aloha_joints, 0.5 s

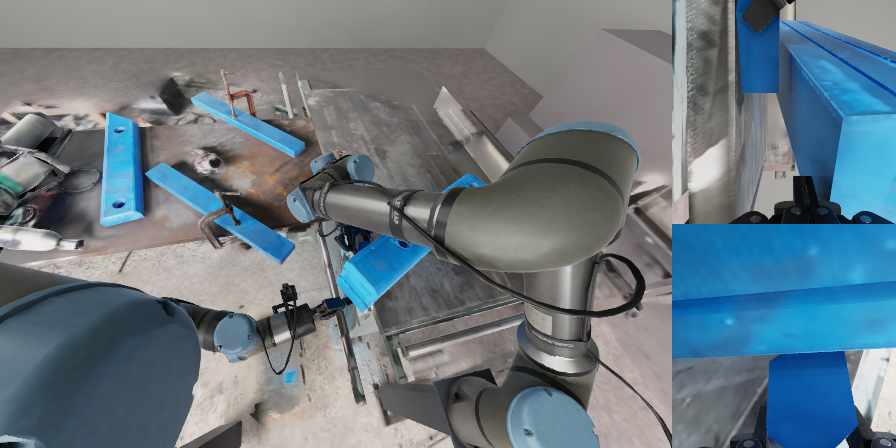R joints -55 -129 -86 -98 91 -178, 461 -208 21, -61 -37 -70, -52 85 0, 51. L joints -111 -124 -134 -98 -32 86, 303 -127 57, 20 -98 4, 1 4 100, 0. Camera 149 9 705, 52 -18 -84, -19 -98 9
[-1.937, -2.168, -2.344, -1.715, -0.550, 1.504, 0.00, -0.961, -2.260, -1.505, -1.713, 1.594, -3.098, 0.58]

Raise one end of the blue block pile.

[-1.939, -2.162, -2.340, -1.706, -0.552, 1.504, 0.00, -0.954, -2.202, -1.608, -1.664, 1.598, -3.093, 0.12]
